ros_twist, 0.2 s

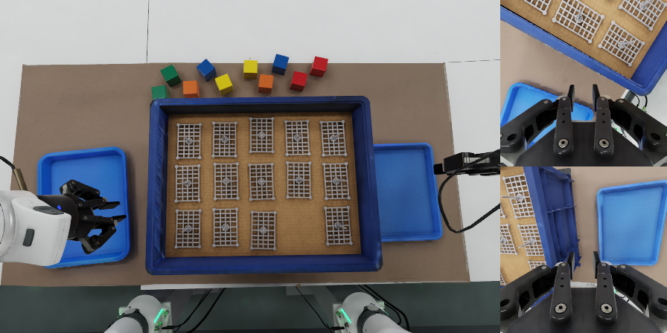R 489 -399 374, -2 20 -98, -7 -98 -20, 30. L 412 283 357, 1 -23 -97, -87 -48 10, 30. Camera 442 4 868, 12 0 -99, -1 -100 0

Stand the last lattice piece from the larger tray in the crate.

right_twist: {linear: {x: 0.000, y: 0.000, z: 0.000}, angular: {x: 0.00, y: 0.00, z: 0.00}}
right_gripper: {position: 0.030}
left_twist: {linear: {x: 0.027, y: 0.121, z: 0.039}, angular: {x: -0.02, y: -0.01, z: 0.03}}
left_gripper: {position: 0.030}
